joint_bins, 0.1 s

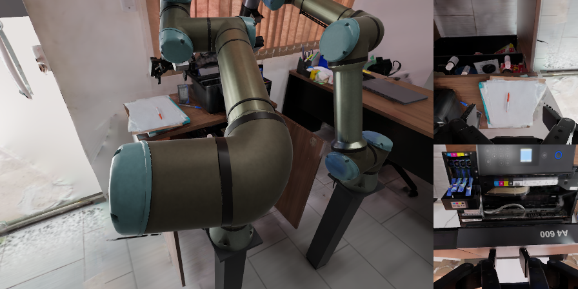R joints 97 -69 55 -101 -92 4, 719 -96 671, 43 2 -90, -6 100 0, 35. L joints 71 -126 111 -103 -81 -16, 377 363 637, 49 0 -87, 0 100 0, 88. Camera -416 548 944, 73 -33 -59, -41 -91 0

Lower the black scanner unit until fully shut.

128 125 134 125 128 128 101 128 128 128 128 128 128 255
